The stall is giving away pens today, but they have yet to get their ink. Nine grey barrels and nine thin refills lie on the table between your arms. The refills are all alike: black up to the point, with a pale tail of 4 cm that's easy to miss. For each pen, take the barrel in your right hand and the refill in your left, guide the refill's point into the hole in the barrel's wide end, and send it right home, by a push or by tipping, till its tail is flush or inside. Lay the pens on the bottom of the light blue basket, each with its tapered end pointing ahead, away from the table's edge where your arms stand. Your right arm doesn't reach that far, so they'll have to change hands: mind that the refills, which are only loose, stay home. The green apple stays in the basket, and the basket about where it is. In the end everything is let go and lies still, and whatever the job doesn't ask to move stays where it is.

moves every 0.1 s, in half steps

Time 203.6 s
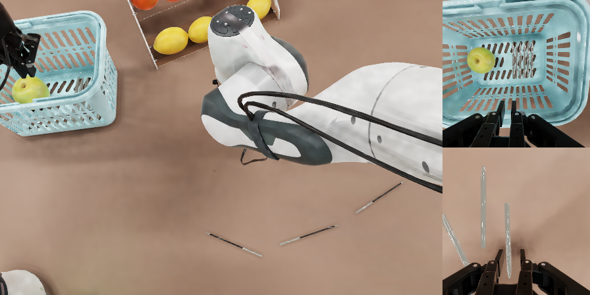C566 R490712351501600498575498434028e566596274 L381661363498600492600502502016e369543260

R495512511 L602434333507498494500
R494510508 L604440319509498495500
R495508506 L598436318511498496514
R494502504 L596430322513498495514
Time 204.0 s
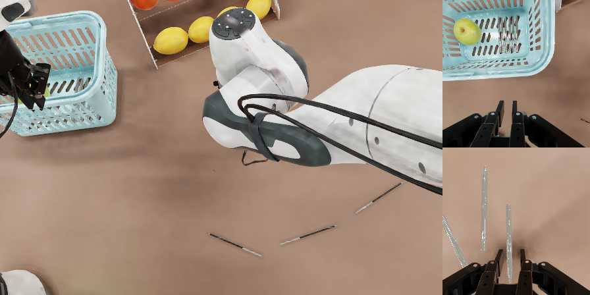C566 R490714352501600499576499435028e566596275 L397651336497600495600503502023e368547230

R494500504 L575478358511498494512
R495500502 L556528396510500493500
R497500503 L534542441506500492500
L523536473501498492500
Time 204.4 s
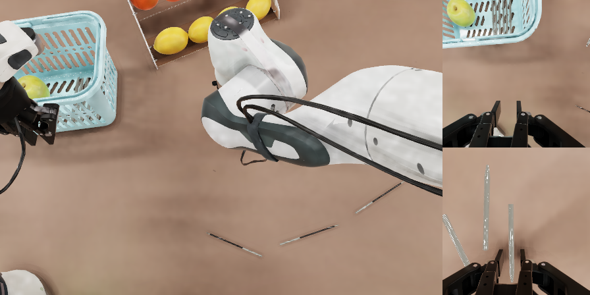C566 R489714353501600500576499435028e566597275 L402652320496600499600504502030e363555212

L523516497502498490500
L528502506502500490500
L532496508502500490500
L532494508500500489500
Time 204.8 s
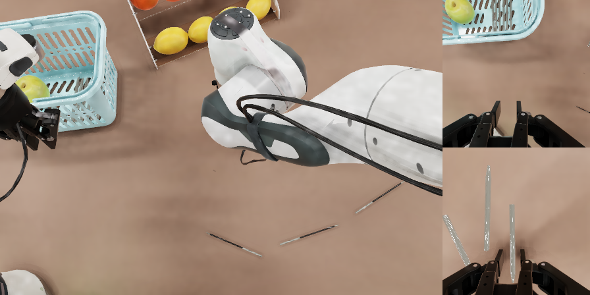C566 R489714353501600500576500435028e566597275 L402654319496600500600504503030e363555211

L526494505500502491500
L520496505
L512496503
L507498503
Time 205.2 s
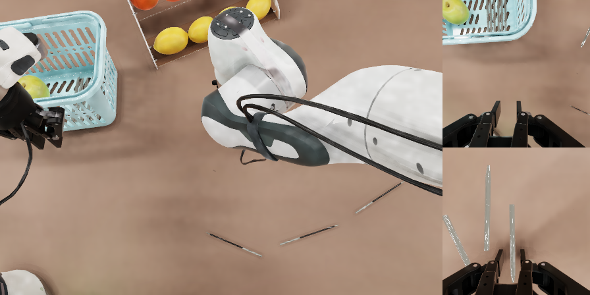C566 R489714353500600500576500435028e566597275 L405653319500600501600500503030e363555211

L503498503
L501498503
hold
hold
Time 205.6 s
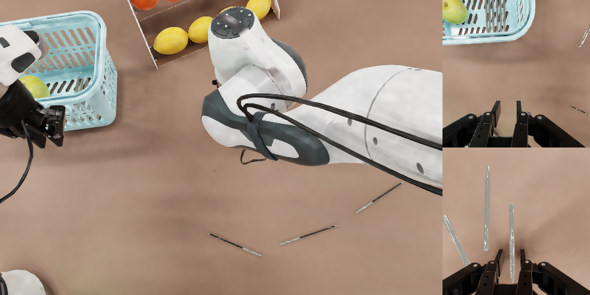C566 R489714353501600500576499435028e566597275 L406653320501600500600499503030e362555212

hold
hold
hold
hold
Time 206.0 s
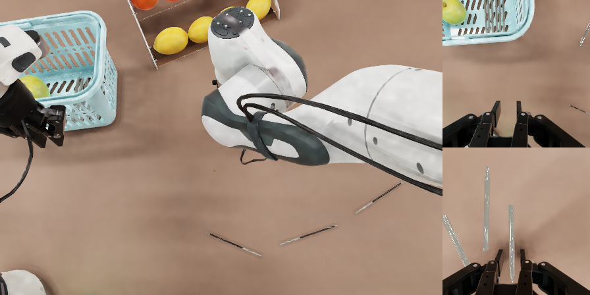C566 R489714353501600499576499435028e566597275 L406653320501600500600499502030e363554212

R501500498500500500471 L518510490501492503500
R501500498500500500471 L538522480501484503500
R501500498500500500475 L579546461501468503500
R501500498500500500484 L613568448501454503500
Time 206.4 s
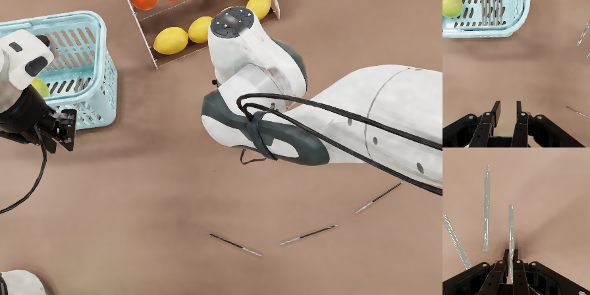C566 R489713353501600499576499435008e566597275 L410654318501600499600499507030e363554213

R501500498500500500492 L636586437501444503500
R501500498500500500492 L644598429501438503500
R502472496499498502492 L647600428501434503500
R503444497499496502492 L649600429501432503500
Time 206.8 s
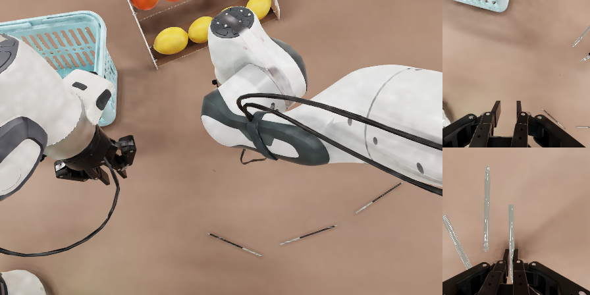C566 R489713353501600499576499435008e566596275 L434668306501600501593499537030e369551219

R525422487493466510492 L655598430499432502500
R547404478485436518492 L661596430497432501500
R573414465480412528492 L665596432496432498500
R589430455477398536492 L650592441494438499500
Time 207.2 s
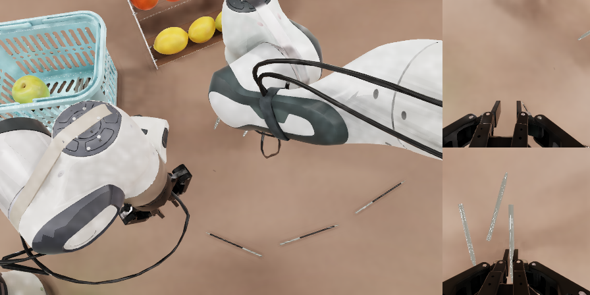C566 R492705353496600495589501455008e570590275 L453680297499600503579499561030e380547229

R572450458482424529492 L624566453493452497500
R570460457488422536492 L607540467493462492500
R542470462497446527492 L590524475492468490500
R524478467500466520492 L573526474494470493500e558516513
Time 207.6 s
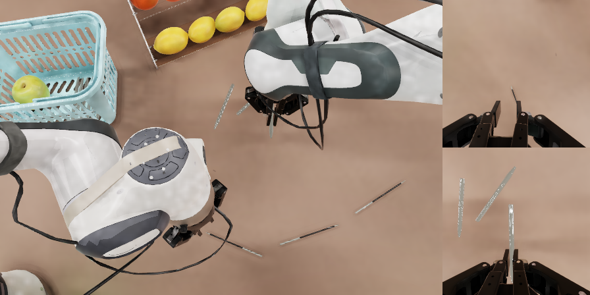C566 R503701350486597482599512492008e580579280 L468689291498600501566500575030e390546249

R536474468499450526492 L592544461498462495500e600546434
R526476472499460522492 L571546469503468499500
R547470473500440535492 L575580470510468507500
R565464472502424545492 L578606474512464512500
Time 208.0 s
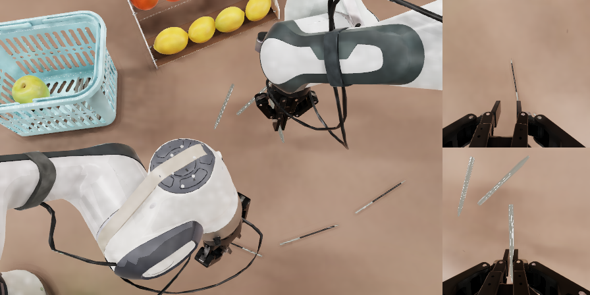C566 R507700346482595476597522514008e585576281 L482691283505600495553502585030e398549245

R579458466503408556492 L563612487510468511500
R590454462506400564492 L542614499510476511500
R590452457510402566492 L517590510508484512500
R567458463509428552492 L506560516505490509500
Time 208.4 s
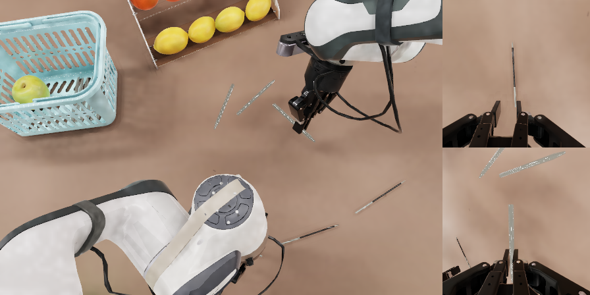C566 R519697343467587463566549557008e597570286 L490705280502600499543500590030e414560234

R566458462513428554492 L502534514504492506500
R566458457518424561492 L500520509500494504500
R573458454521416571492 L498516504498494504500
R583456457525416580492 L496516500498494504500
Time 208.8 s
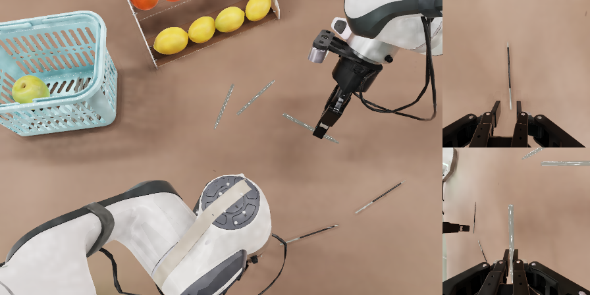C566 R528694338457577453521559578008e606567288 L491706281501600500542500591030e416562233

R588456461528418583492 L494516499500494504500
R550442468527434571492 L496512500
R510430474523450556492e549478494 L498508499
R487440481517470534492e530480487
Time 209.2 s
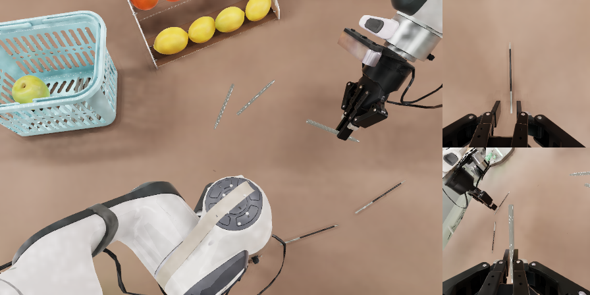C566 R536688334448565445475550583008e614566291 L490708281500600500540500592030e417563233

R482454485511482518492
R493470492509492509492
R502480496507496503492
R506484501506498501492
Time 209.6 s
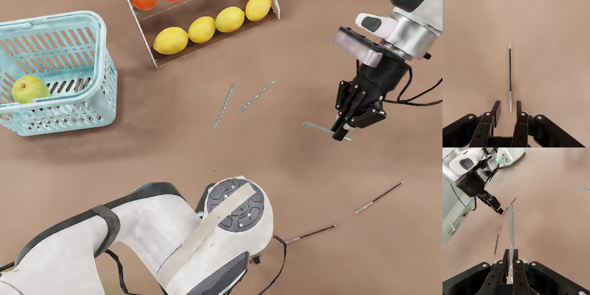C566 R533685333448564443468547582008e615565290 L490708281499600500540500592030e418564233

R506486501
R506488501
R507492499
R508498497
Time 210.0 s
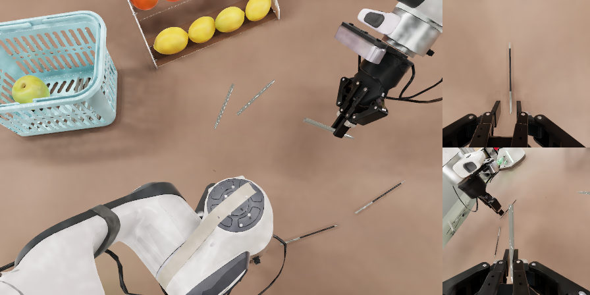C566 R533683333447564444467545583008e616564289 L490708281499600500540500592030e418564233

R506504496
R504506500
R502508501
R498506504
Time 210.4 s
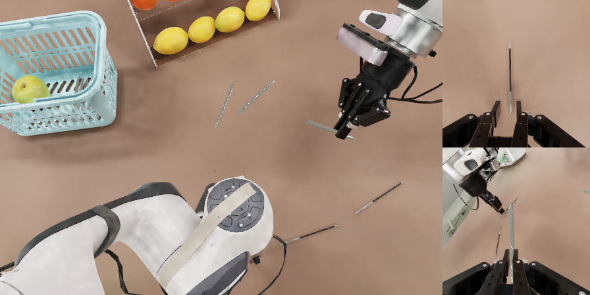C566 R534683332448565445467545583008e616563288 L490708281499600500540500592030e418564233

R498504504
R498502504
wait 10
L497508503
L498516504500498500500
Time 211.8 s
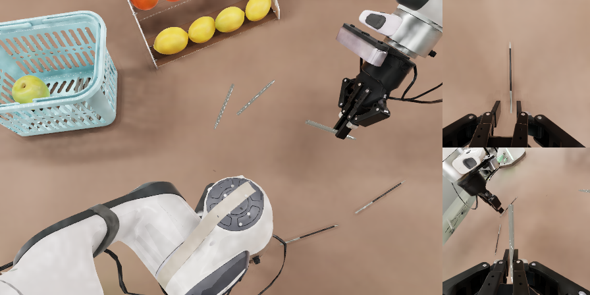C566 R534683333448565445467544583008e616563288 L490708281499600500539500592030e417563233

L498518505
L500522504
L505526504
L506528505
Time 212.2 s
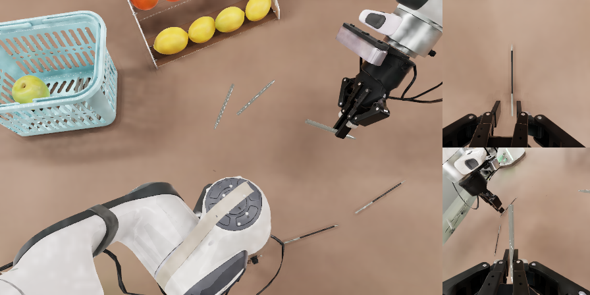C566 R534683333448565445467544584008e616563289 L489709281499600499539501592030e418563233

L508528506
L509526509
L511524509
L513522510
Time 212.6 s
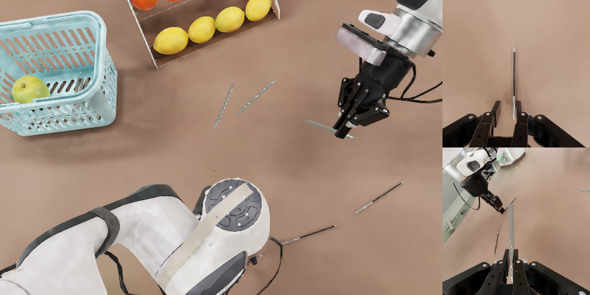C566 R534683333448565445468545583008e616564289 L488710280498600499538502593030e418564233

L515522511
L515520511
L517520512
L517518512
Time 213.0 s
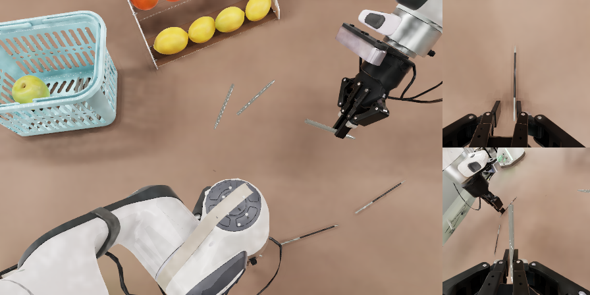C566 R534683333448565445468545583008e616564289 L488711280498600499538502593030e419564233

L517518512
L518516513
L518516513
L517514512
L512512508
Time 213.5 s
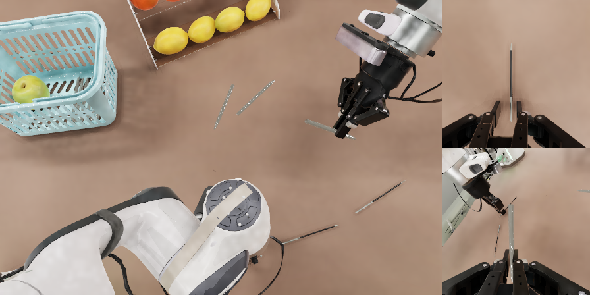C566 R534683333448565445468545583008e616564289 L489712281499600499538501592030e420565233

L509506504
L500500500
hold
hold
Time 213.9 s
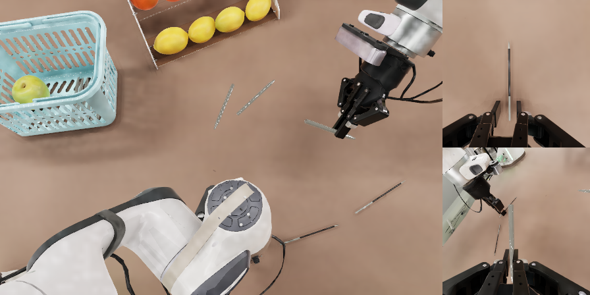C566 R534683333448565445468545583008e616564289 L490713282500600500539500592030e420566233

hold
L498502499500500500471
L498502499500500500471
L496500498500500500474
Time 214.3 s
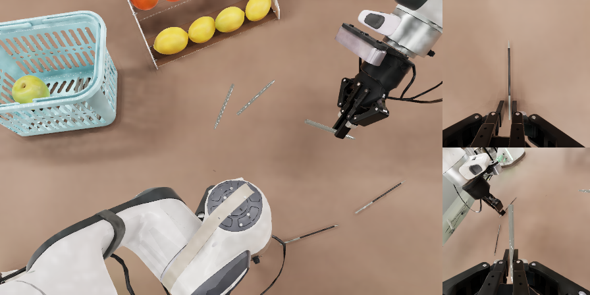C566 R534683333448565445468545583008e616564289 L490712282500600500539500592017e420566233

L495494498499500502484
L493488497499500502494
L493488497
L492460499
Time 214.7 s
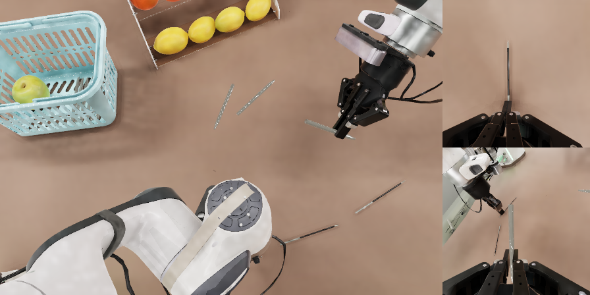C566 R534683333448565445467545583008e616564289 L490712281500600500539500592002e420566233

L492434499499504502500
L482392510501530503498
L472360514499554506498
L455352521498582510498
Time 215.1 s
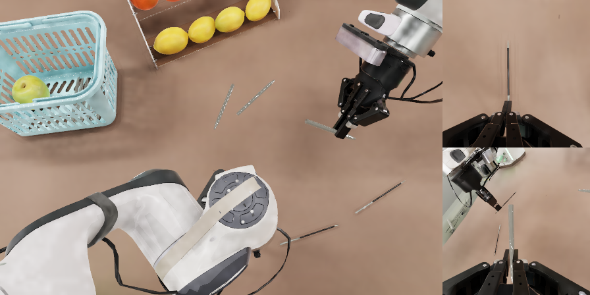C566 R534683333448565445468545583008e616564289 L492700287500600506555495584002e414560234

L442360526492600512498
L432374529491610516498e378416600
L430386530490614517498e375426615
L435396528492616523498
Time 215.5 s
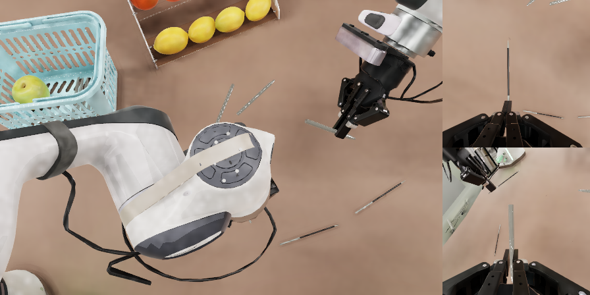C566 R534683333448565445468545583008e616564289 L488679296498599511590498543002e399550244

L442408526492618527498
L451418531494616532498
L459422541495616535498e437484601
L471426550499612541498
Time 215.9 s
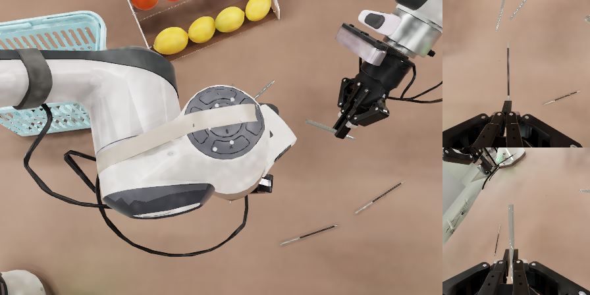C566 R534683333448565445468545583008e616564289 L484666302491599515598511484002e390546257

L477430560503612547498
L484436570508608554498e557518423
L488442580514608561498
L493450587517602569498
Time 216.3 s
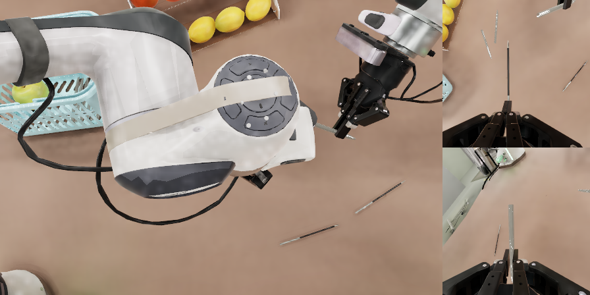C566 R534683333448565445468545583008e616564289 L484657310483596524570529434002e393547253

L500456588518598576498
L503460591515594584498
L505460596515590588498
L507454600510584595498
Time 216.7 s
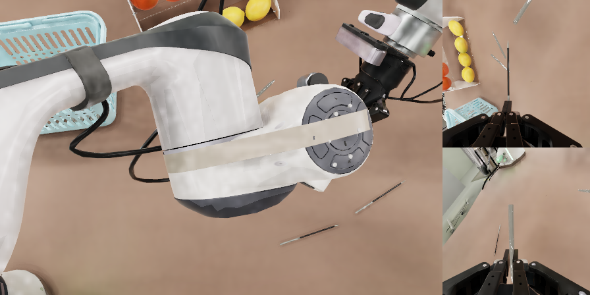C566 R534683333448565445468545583008e616564289 L487653321468585542515549414002e408554243

L509450601508580598498
L530470584506560584498
L550490569505544566498
L538494546504522544498
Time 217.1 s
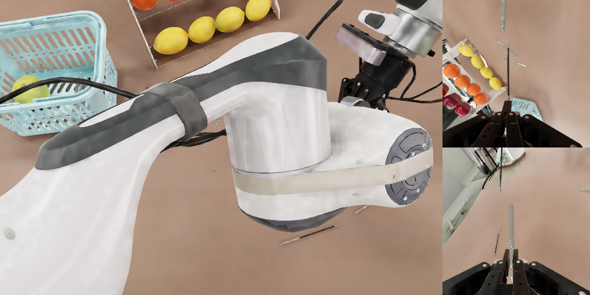C566 R534683333448565445468545583008e616564289 L494653330457571556468546417002e421565240

L519486535506510529498e553556493
L501474522505500518498e527530495
L490466513504496511498
L485464509502494505498
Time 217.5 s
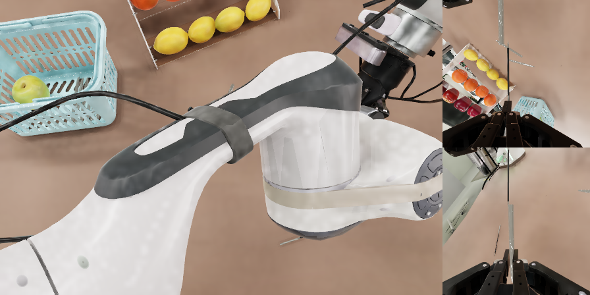C566 R534683333448565445468545583008e616564289 L497654333454566560460545420002e428571239

L481464509502494505498
L483470508501494503498
L488482503
L492494499
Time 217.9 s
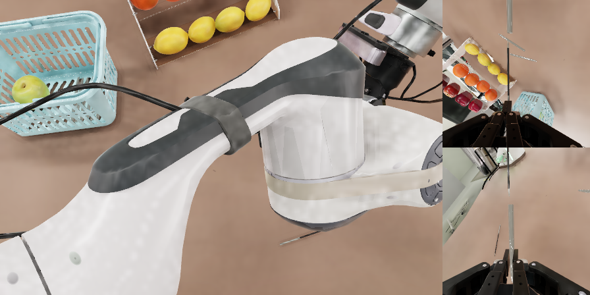C566 R534683333448565445468545583008e616564289 L495650335451564559462545420002e428571239

L495500496
L496504494
L498504495
L498504495
L497504497
L497504497
L496504498
L496504498
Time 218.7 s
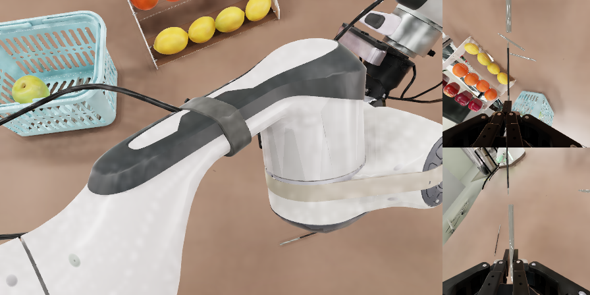C566 R534683333448565445468545583008e616564289 L495650334451564559462545419002e428571239

L496502498
hold
hold
hold
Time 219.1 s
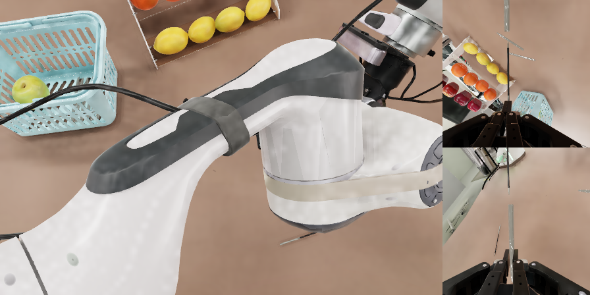C566 R534683333448565445468545583008e616564289 L495650334451564559462545419002e427571239

hold
hold
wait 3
R493494497
R485488495 L504502502
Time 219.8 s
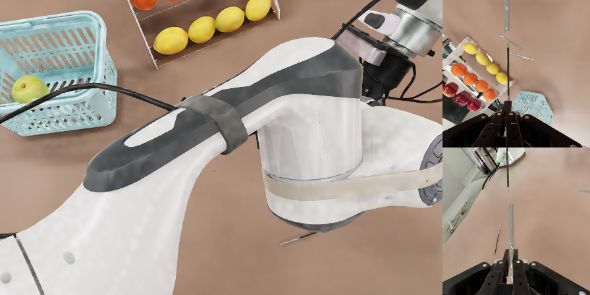C566 R534683333448565445467545583008e616564289 L494650334451565559462545419002e427571239

R485488495 L504502502
R488490497 L504502502
R491492500 L503502503
R495496502 L503500503
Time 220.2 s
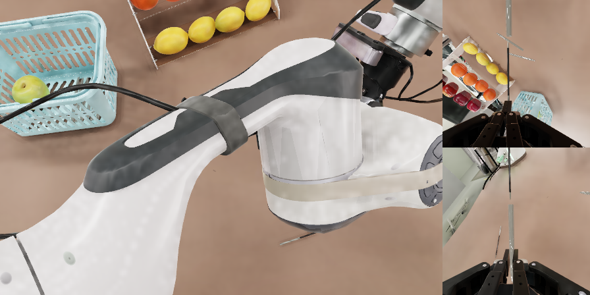C566 R533682332449566445467545583008e615563288 L495650334451565559462545419002e427571239

R497498503
R497498503
R497498503
R497498503
R497498503
R497498503
R497498503
R497498503
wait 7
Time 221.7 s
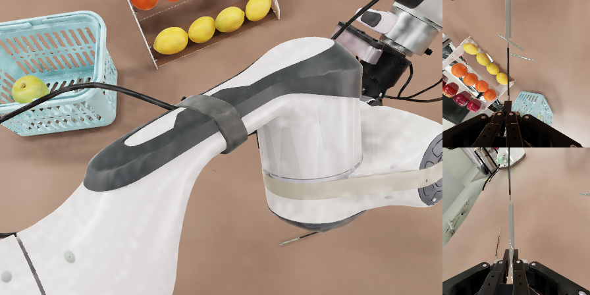C566 R532681333448565445468545583008e616563288 L495650334452565559462545419002e427571239

R495496498
R488490497
R488490497
R492492499
R496494498
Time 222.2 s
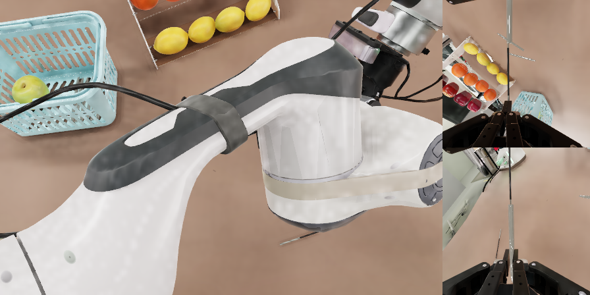C566 R531680332448565445468545583008e615563288 L495650334451565559462545419002e427571239

hold
hold
hold
R500498500
R502498501
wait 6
R498500499
R496498500
R496498500
R496498500
hold
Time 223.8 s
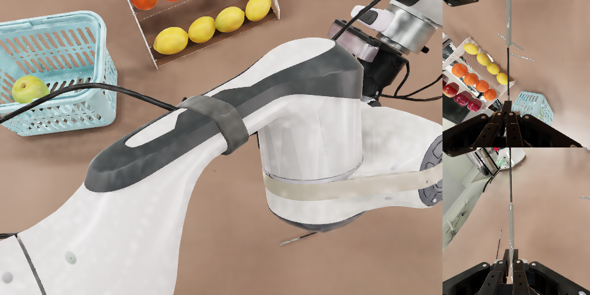C566 R530680332448565445468545583008e615563287 L495650334452565559462545419002e427571239

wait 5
R495496502
R490490502
R483484503501498498492
R477478503
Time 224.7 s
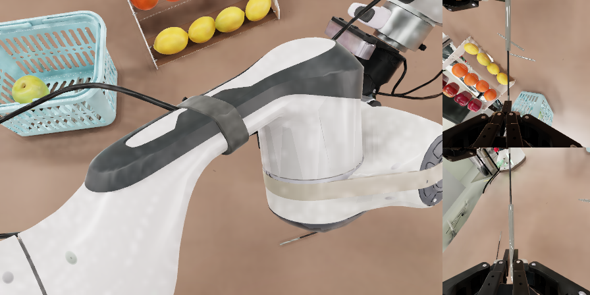C566 R529678333448565445468545583008e615563287 L495650334452565559462545419002e427571239

R471474502
R466474502
R466472502
R464472501
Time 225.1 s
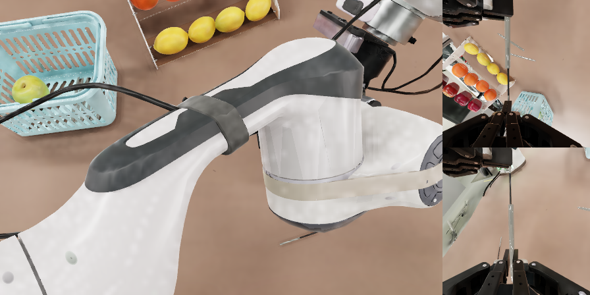C566 R523674333448565445468545583008e613563287 L495650334452565559462545419002e427571239

R464474501
R467474500
R469476501 L498500499500500500523
R469478501 L498500499500500500523
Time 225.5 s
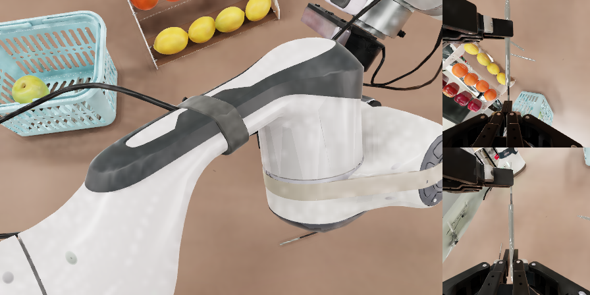C566 R518670333448566445467545583008e612563286 L495650334452565559462545419003e427571239

R467474500 L498500499500500500522
R462472501 L498500499500500500512
R461468500
R458468501
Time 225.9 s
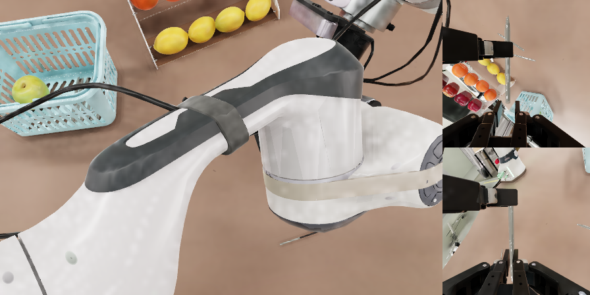C566 R512664333448566445468545583008e611563285 L495650334452565559462545419025e427571239

R462472501
R469476501
R477486503
R485492504
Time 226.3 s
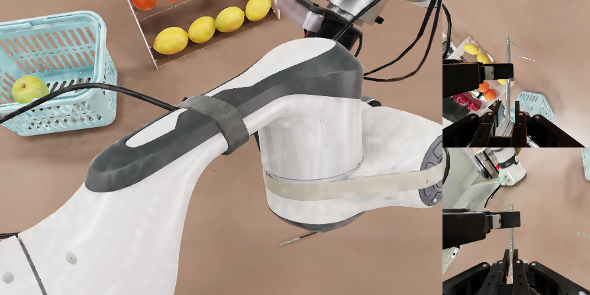C566 R507660333448566445467544583008e609563285 L495650334452565559462545419025e427571239

R492500503
R498504504
R498508504
R500508504
R500508504
R500508504
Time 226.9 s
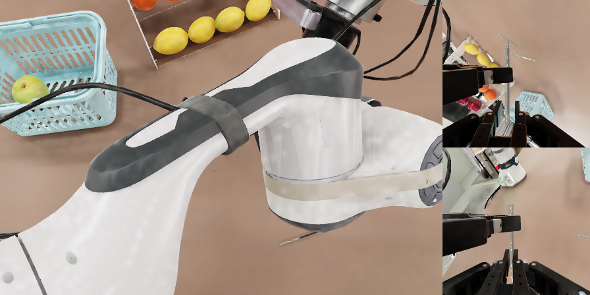C566 R507659333448566445468544584008e609563285 L495650334452564559462545419025e427571239

R500508504
R498508504
R498506504
R500504504
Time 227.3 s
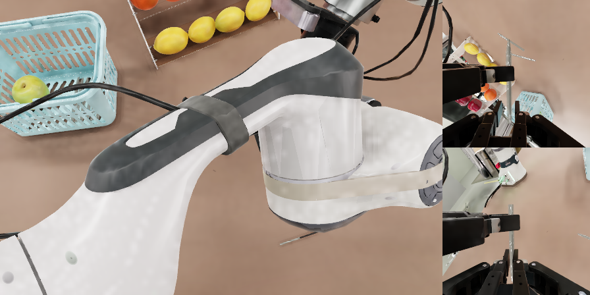C566 R507660333449566445467545583008e609563285 L495650334452564559462545419025e427571239

R500502504
hold
hold
hold
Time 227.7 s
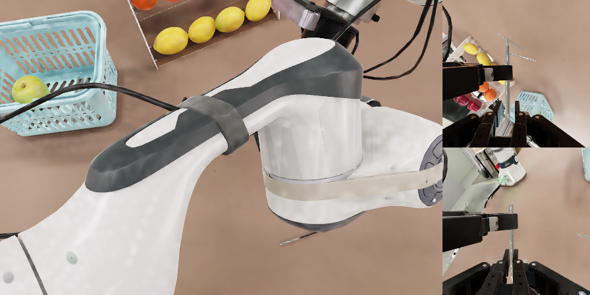C566 R507660333449566445467545583008e609564286 L495650334451564559462545419025e427571239

hold
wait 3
L500500500500500500475
L500500500500500500475
L500500500500500500478
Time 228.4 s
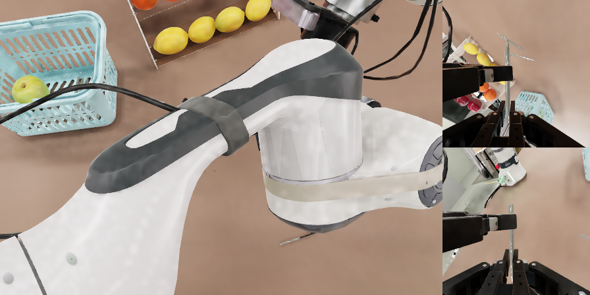C566 R506660333449566444467545583008e609564286 L495650334451564559462545419011e427571239

L500498500500500500488
R500498500 L498500499500500500490
L498500499500500500490
R500498500501500498521 L498498499500500500490
